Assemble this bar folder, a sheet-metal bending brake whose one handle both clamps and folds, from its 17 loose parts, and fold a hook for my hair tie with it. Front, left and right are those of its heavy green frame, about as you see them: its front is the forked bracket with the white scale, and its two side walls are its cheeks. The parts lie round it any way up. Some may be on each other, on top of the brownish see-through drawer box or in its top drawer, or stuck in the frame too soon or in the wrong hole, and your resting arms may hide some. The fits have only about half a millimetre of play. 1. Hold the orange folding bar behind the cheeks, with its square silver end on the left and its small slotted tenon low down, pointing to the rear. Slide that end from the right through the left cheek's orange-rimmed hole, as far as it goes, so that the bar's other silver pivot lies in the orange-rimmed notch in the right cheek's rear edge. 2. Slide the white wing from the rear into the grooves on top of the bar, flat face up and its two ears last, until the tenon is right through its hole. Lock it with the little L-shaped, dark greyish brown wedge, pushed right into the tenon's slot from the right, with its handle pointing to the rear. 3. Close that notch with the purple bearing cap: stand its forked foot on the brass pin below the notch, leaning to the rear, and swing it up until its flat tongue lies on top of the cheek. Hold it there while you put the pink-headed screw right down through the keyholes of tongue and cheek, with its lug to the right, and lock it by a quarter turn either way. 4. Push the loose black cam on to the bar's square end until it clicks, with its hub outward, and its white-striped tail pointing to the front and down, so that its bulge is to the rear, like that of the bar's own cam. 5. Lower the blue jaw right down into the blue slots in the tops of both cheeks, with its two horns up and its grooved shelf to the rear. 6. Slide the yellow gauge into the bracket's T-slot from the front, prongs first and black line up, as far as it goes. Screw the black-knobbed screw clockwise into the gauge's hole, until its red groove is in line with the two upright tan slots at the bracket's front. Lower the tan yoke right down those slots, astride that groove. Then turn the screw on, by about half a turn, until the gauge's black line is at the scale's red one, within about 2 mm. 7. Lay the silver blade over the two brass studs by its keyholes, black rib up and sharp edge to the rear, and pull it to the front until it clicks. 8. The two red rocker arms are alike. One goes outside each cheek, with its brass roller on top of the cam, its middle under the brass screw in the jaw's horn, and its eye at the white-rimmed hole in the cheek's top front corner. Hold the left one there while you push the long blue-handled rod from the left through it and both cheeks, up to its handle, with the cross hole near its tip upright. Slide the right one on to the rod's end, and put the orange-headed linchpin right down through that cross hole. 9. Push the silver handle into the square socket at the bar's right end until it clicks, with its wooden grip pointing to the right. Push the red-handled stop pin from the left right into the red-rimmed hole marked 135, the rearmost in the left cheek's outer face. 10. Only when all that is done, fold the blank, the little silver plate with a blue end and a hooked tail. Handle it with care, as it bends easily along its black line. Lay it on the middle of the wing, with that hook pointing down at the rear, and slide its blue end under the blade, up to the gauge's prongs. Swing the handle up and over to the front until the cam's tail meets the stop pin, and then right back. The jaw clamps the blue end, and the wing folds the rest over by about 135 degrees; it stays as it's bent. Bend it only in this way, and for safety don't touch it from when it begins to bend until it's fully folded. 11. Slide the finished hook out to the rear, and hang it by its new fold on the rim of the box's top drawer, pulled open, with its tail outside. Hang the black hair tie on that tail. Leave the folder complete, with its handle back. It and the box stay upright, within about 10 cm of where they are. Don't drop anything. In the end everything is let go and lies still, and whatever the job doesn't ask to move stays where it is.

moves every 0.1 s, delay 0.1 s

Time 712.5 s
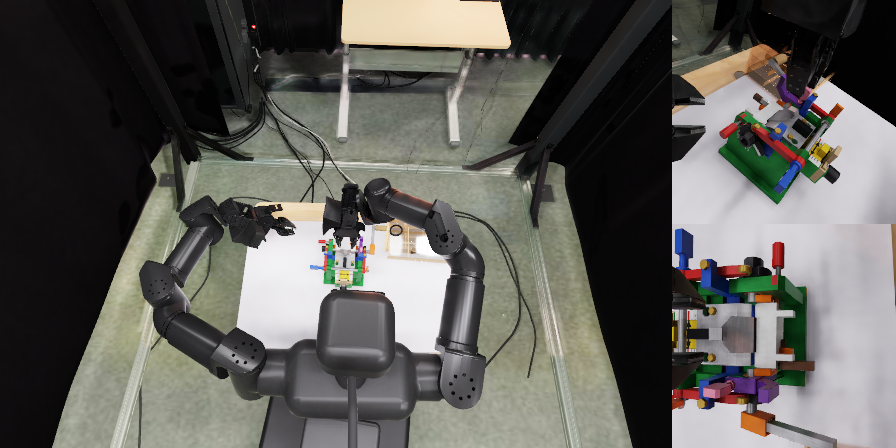C563 R511792378498598482600501493031e575708341 L468783389581559502452567443015e394741316

R501512495
R500510497500500499491
R500511498500501500491e504510502
R500513497500500500493e504511502
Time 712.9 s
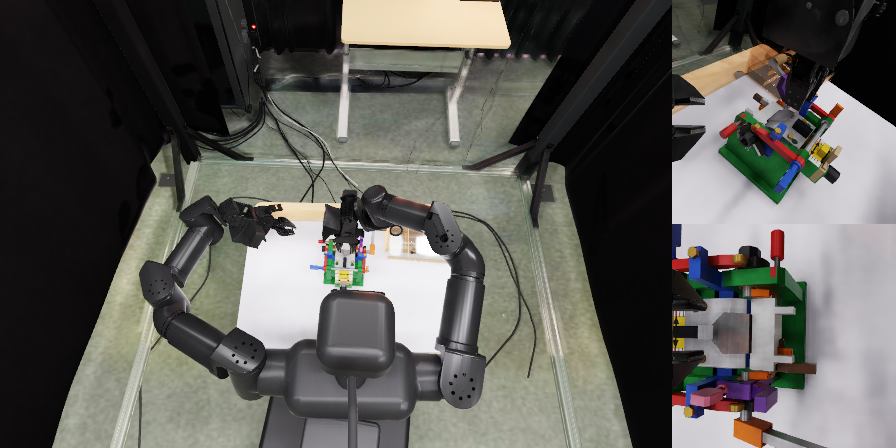C563 R512796377499599484600500493026e575709341 L468783389581559502452567443015e394741316

R499508497
R499506498
R499506499
R499507498
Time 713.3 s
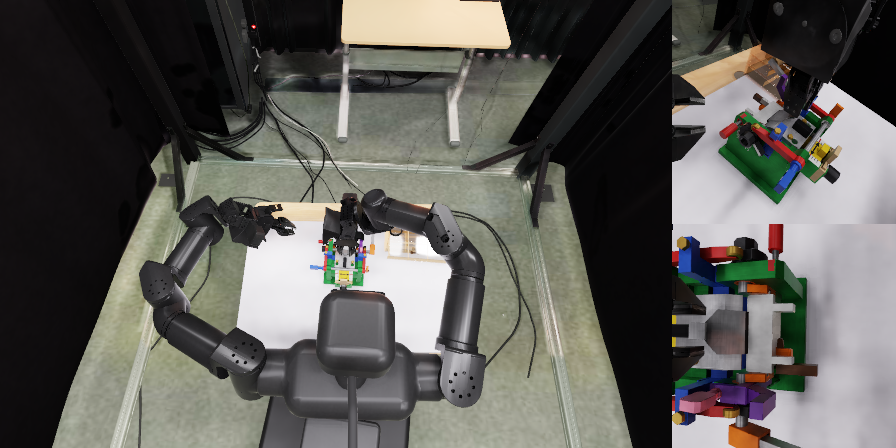C563 R511800376499599483600500493022e576712342 L468783389581559502452567443015e394741316

R500505498
R500504498
R500504499
R500504499
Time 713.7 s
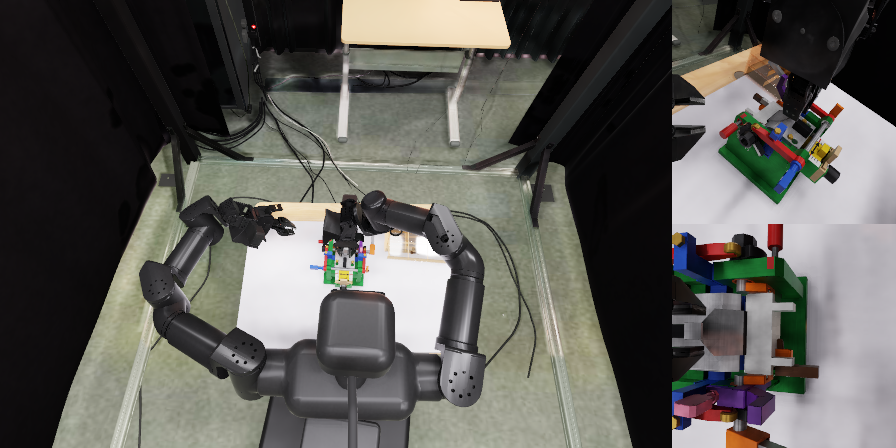C563 R511801375498599483600501493022e576712342 L468783389581559502452567443015e394741316

R499504499
R499503499
R499502499
R500501500500500500478
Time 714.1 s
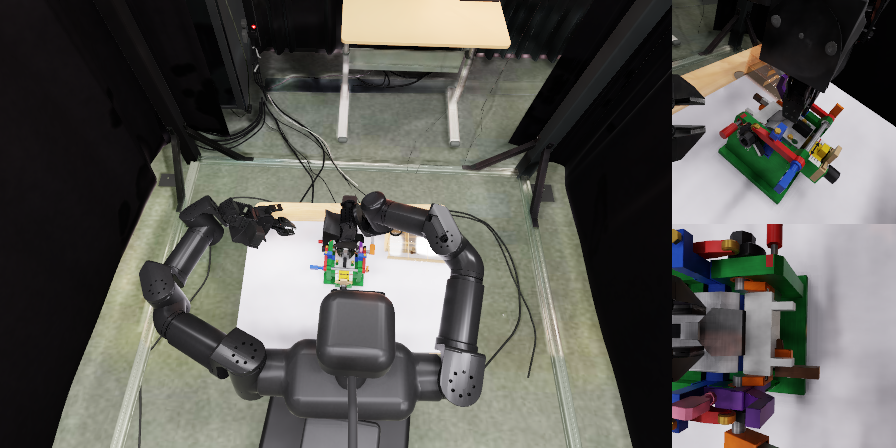C563 R511802375498599483600501493022e576713342 L468783389581559502452567443015e394741316

R500501500500500500478
R500501500500500500487
R500501500500500500488
R500501500500500500488
R500501500500500499488
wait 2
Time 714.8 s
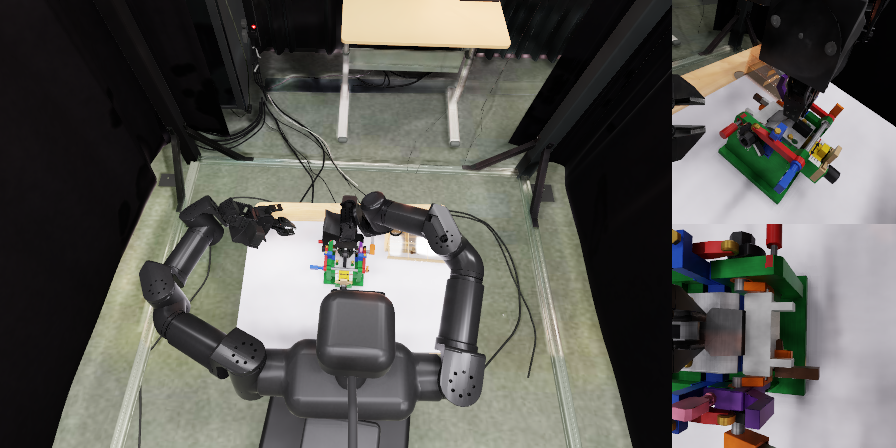C563 R511802375498599483600500493012e576713342 L468783389581559502452567443015e394741316

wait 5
R500500500
R500499500
hold
hold
R500499500
R500499501
R500499502
hold
hold
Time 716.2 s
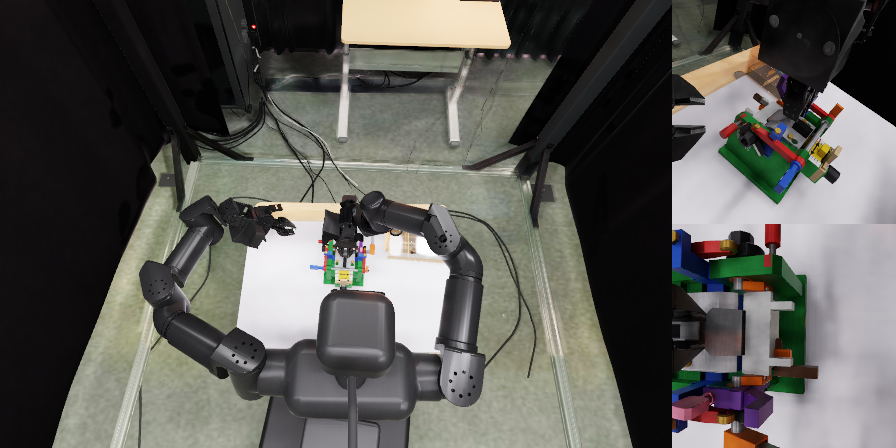C563 R511802376499599483600500493012e575713342 L468783389581559502452567443015e394741316

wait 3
R500499501
R500499502
R500499503
R499500503
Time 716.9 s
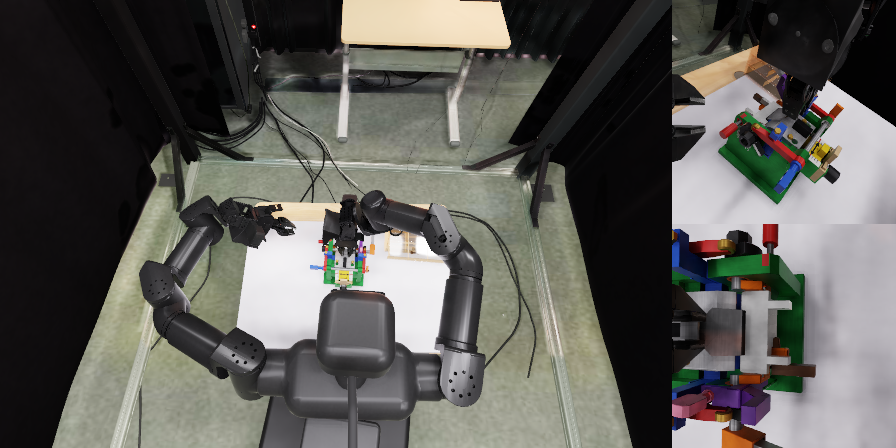C563 R512802376499599483600500493012e575713342 L468783389581559502452567443015e394741316

R499500503
R499500502
R500499503
R500499503
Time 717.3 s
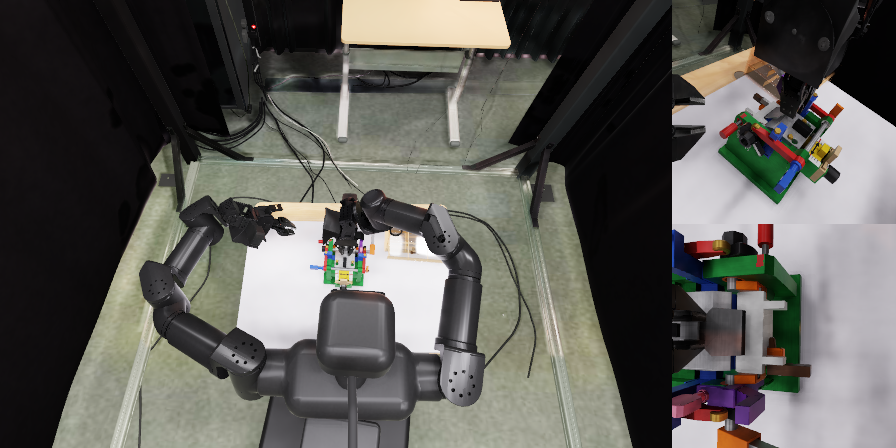C563 R512802377499599483600500493012e574714342 L468783389581559502452567443015e394741316

R499499503
R499500502
R499500503
R499500503
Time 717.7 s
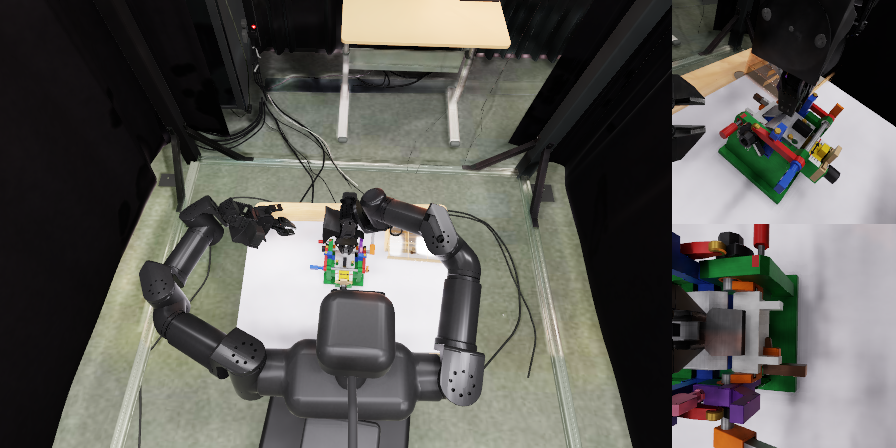C563 R512802378499599483600500493012e574714343 L468783389581559502452567443015e394741316

R499499503
R499499503
R500499503e502506501
R500500503e502506501
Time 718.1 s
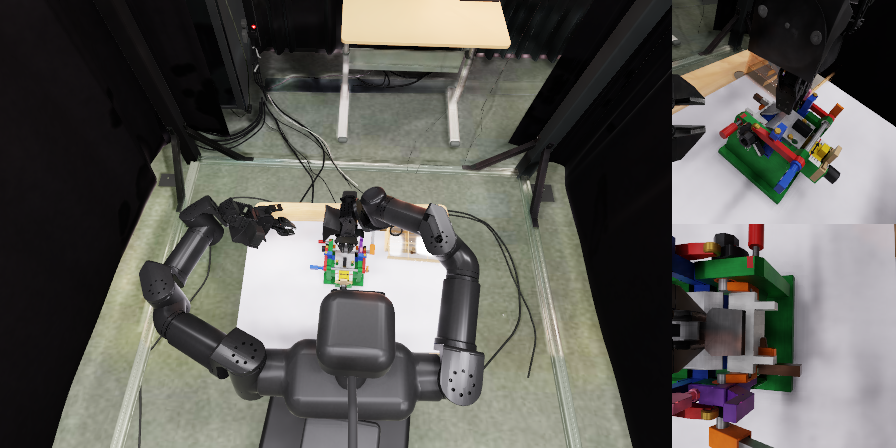C563 R512802380500599483600499493012e573715343 L468783389581559502452567443015e394741316

R499500503
R500499504
R500499504
R499499503
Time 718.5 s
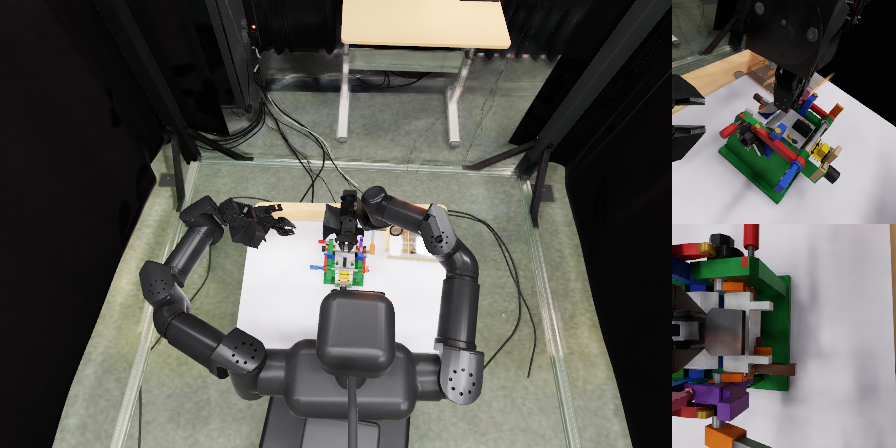C563 R512802381499599483600500493012e573716343 L468783389581559502452567443015e394741316

R500499504
R499499502
hold
hold
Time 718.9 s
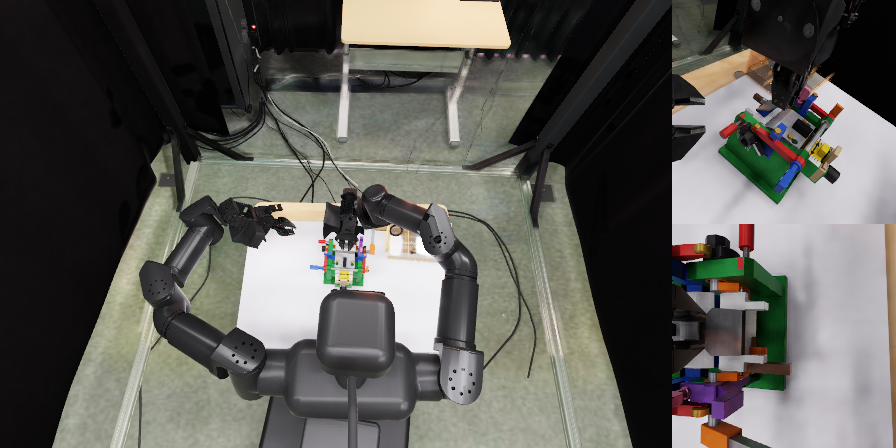C563 R512801382499599483600500493012e572717343 L468783389581559502452567443015e394741316

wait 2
R500497502
R500495504
R500486504
R500478503
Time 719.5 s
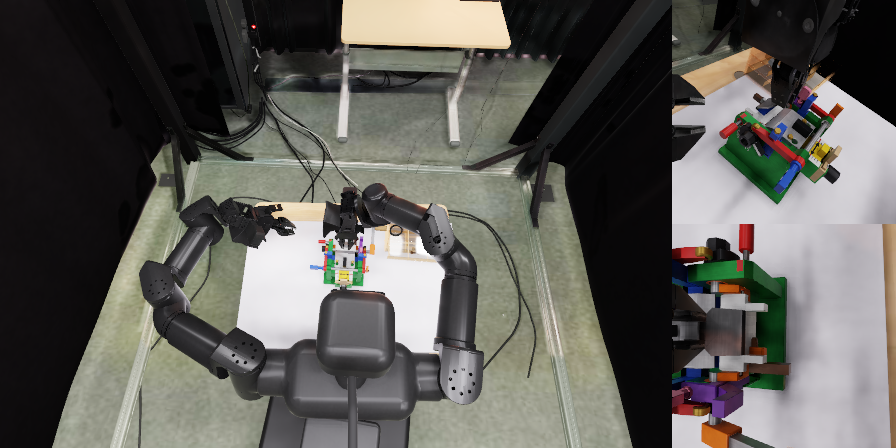C563 R512800382499599483600500493012e573716343 L468783389581559502452567443015e394741316

R508468506
R518463509
R523460511
R522460510
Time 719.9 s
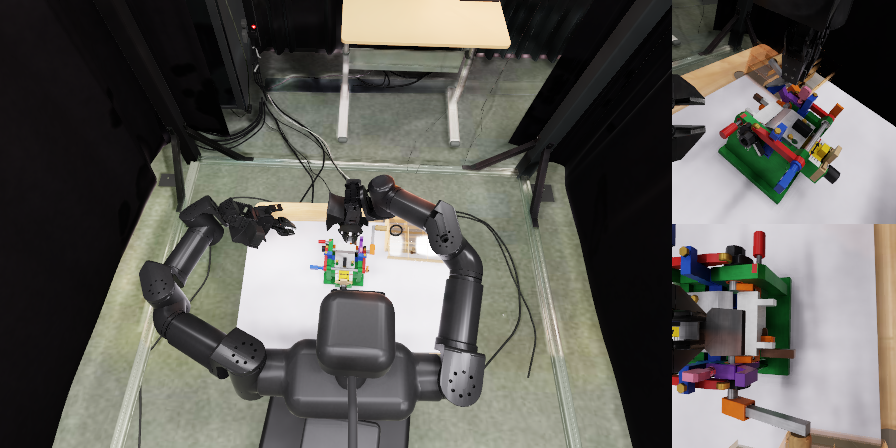C563 R516788384500598482600499494012e575711342 L468783389581559502452567443015e394741316

R521460510
R522460511e507477493
R513475508e502482495
R508490506
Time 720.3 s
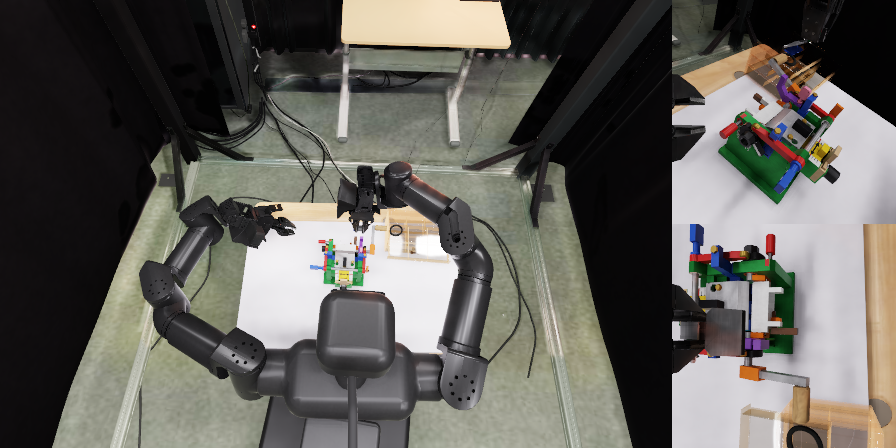C563 R524773387498599483600500493012e579705340 L468783389581559502452567443015e394741316

R502499501
hold
R501500499499501501490e503500500
R502502495496504504490e509502499
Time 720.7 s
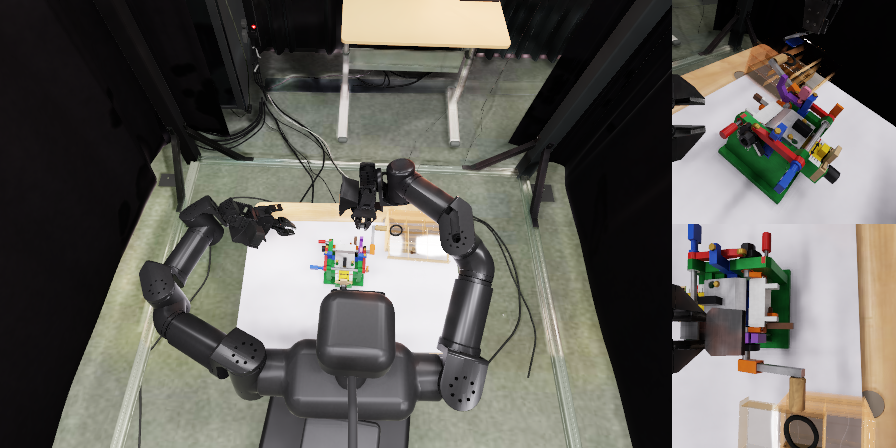C563 R524773387499599483600500493012e580704339 L468783389581559502452567443015e394741316

R504506488492508508490e518504498
R507509482487512512490e527506496
R509510477483516514490e533509494
R510510475480521516490e540512490
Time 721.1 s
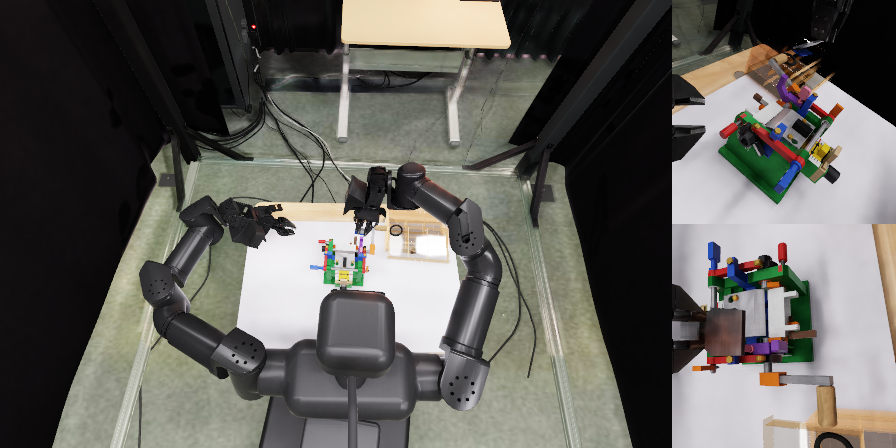C563 R524774382482594471597512479012e587705338 L468783389581559502452567443015e394741316

R510507473476524518490e545514486
R511504473473528520490e547516482
R512502476471531520490e549517477
R516501479469533520490e550518472
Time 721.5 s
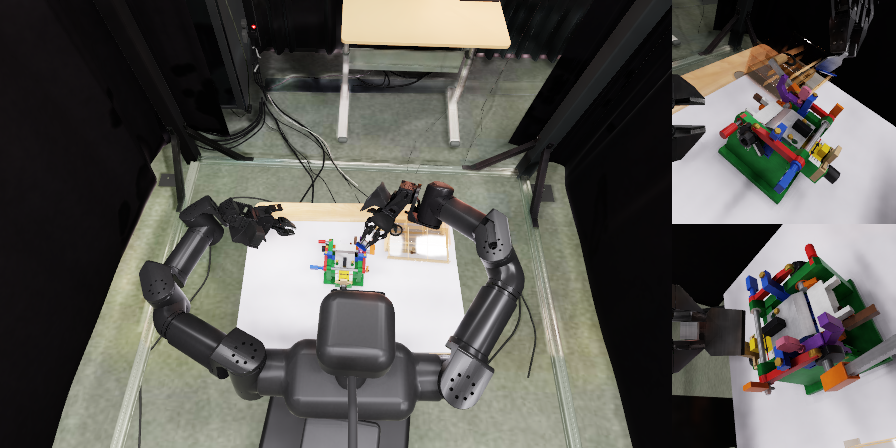C563 R526775372444570456576524440012e604711332 L468783389581559502452567443015e394741316

R518500482467534520490e548520467
R521500485465534519490e546520462
R523502488464534518490e542519459
R524504489464533517490e538518456
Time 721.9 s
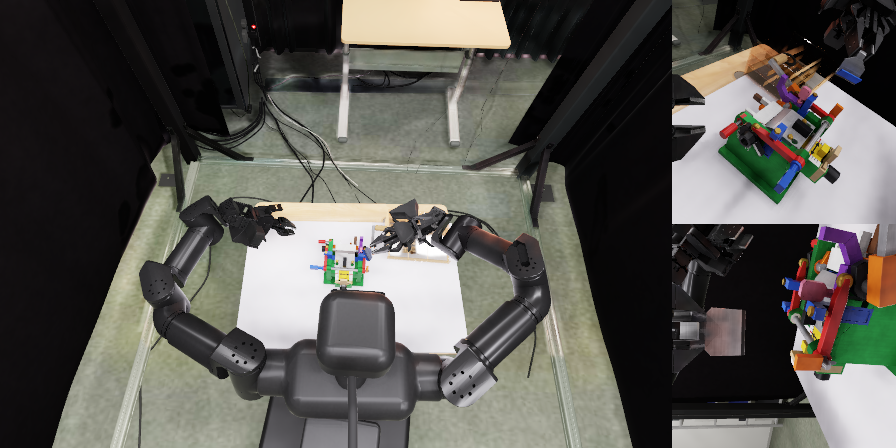C563 R533773367409529470532502405012e622718319 L468783389581559502452567443015e394741316

R526507489465531516490e534517454
R525508488466528515490e529515454
R523509487467525514490e523513456
R520509486470521513490e518511459
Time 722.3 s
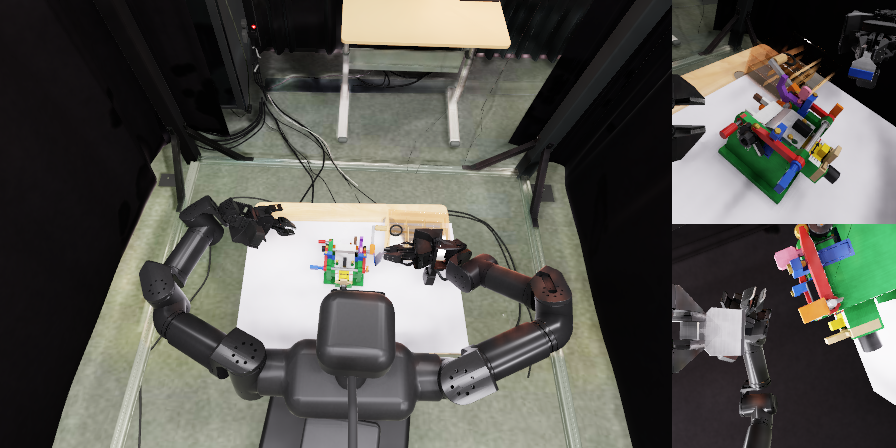C563 R542776364400500506494457410012e635724301 L468783389581559502452567443015e394741316

R516509486475518512490e514510464
R513507487480514510490e510508470
R509506489485509508490e507505477
R505503493491506504490e504503486
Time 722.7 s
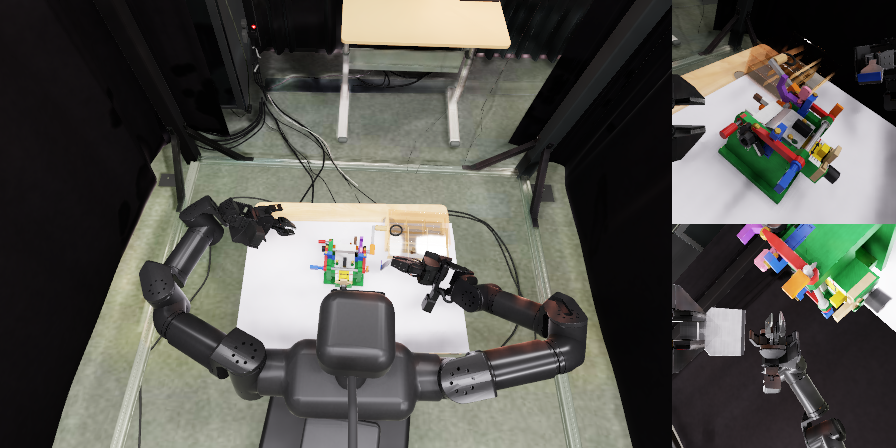C563 R548779359405491531485428432012e640728289 L468783389581559502452567443015e394741316

R502501497496503501490e502501494
hold
hold
hold
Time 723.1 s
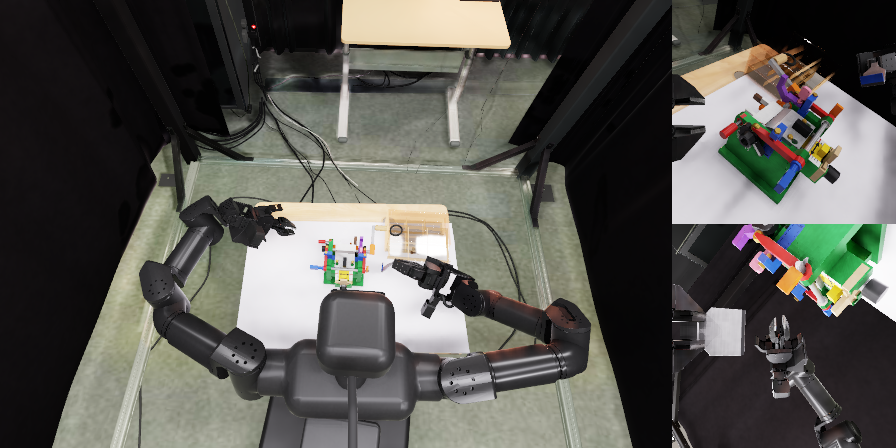C563 R549779358407491535484424437012e640728286 L468783389581559502452567443015e394741316

hold
R500500500500500501490e500500502
R498501500497500503490e499501504
R496503500494500504490e498503506
R494504500491500506490e498504507
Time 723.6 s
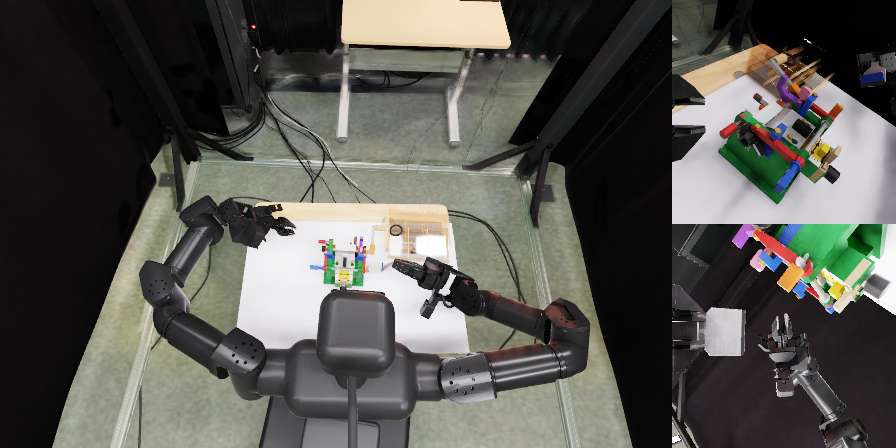C563 R549779358407489536486422439012e640729286 L468783389581559502452567443015e394741316

R492505500488500509490e497506509
R489505500485500511490e496509511
R488506501483500513490e495511511
R487505501482501515490e494514512
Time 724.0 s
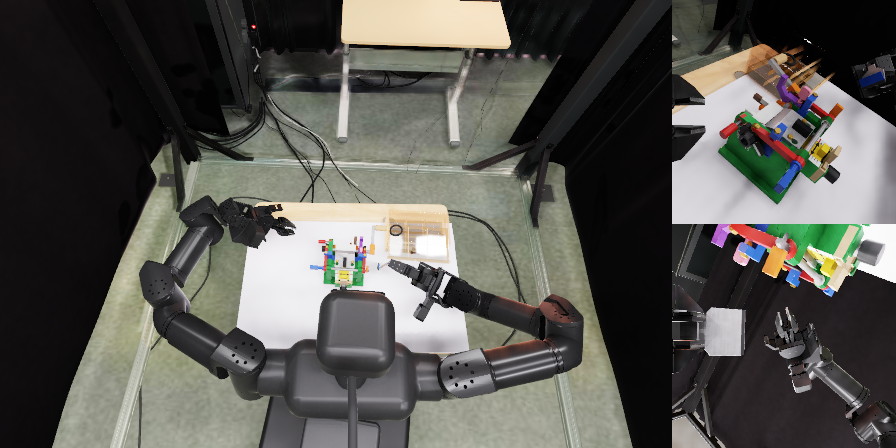C563 R546780359410483539497411455012e639731290 L468783389581559502452567443015e394741316

R486506502480502518490e494517512
R485505502478503520490e493520511
R485505504476503522490e492523510
R487504505476504524490e491526508
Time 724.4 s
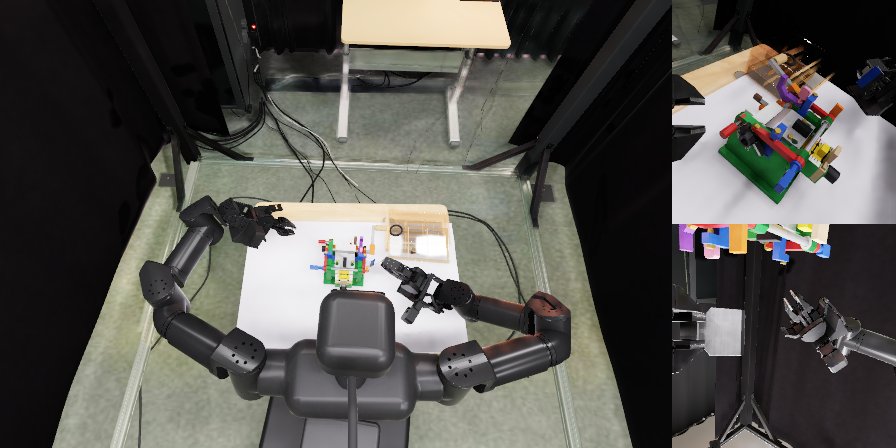C563 R541781361418472550522404482012e637738294 L468783389581559502452567443015e394741316

R490506507476506526490e490529505
R494508509475508527490e490531502
R498510511475510528490e489532498
R503513512476512528490e489532495
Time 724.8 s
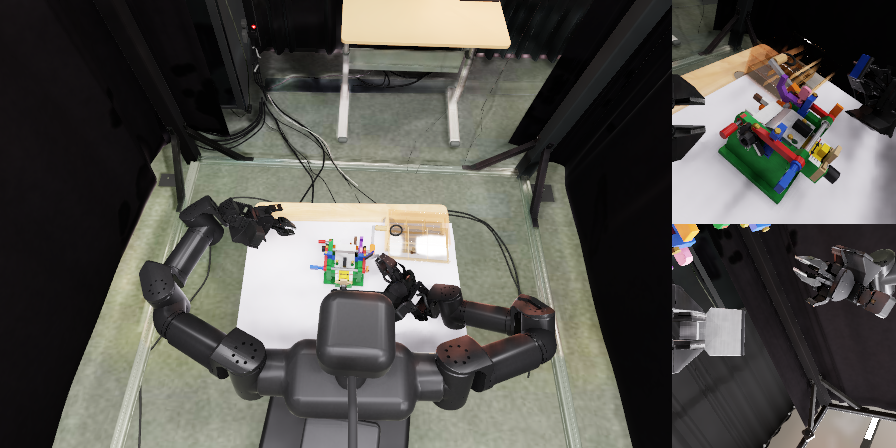C563 R538782365437464569556418510012e633748295 L468783389581559502452567443015e394741316

R508517512476513528490e489532491
R513521511476514527490e489531488
R517525510478515526490e489529485
R520529507479516524490e489527484
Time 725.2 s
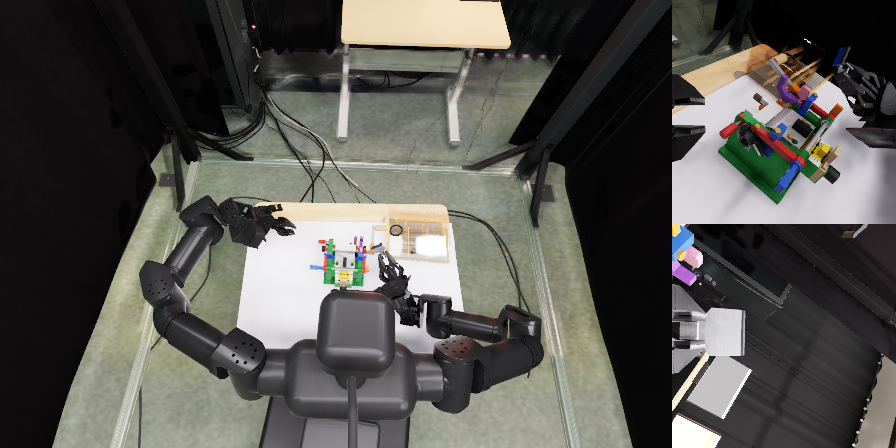C563 R543788371466471589586452518012e629760292 L468783389581559502452567443015e394741316

R523532504480516522490e490524482
R523532501482515520490e491521482
R523532499484515517490e492518483
R521529497486513514490e493515484
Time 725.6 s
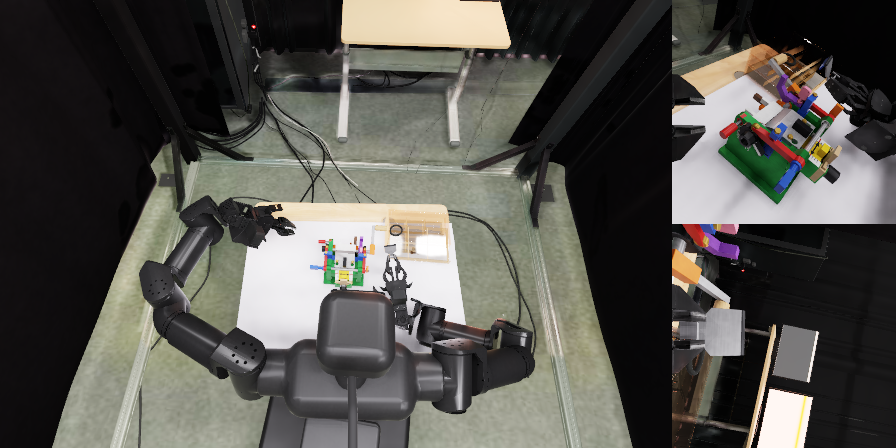C563 R552800373493491599599485505012e625769286 L468783389581559502452567443015e394741316

R517524496489511512490e494512486
R513518496492508508490e495509490
R507512497496505505490e497506494
R503505498498502502490e498503497
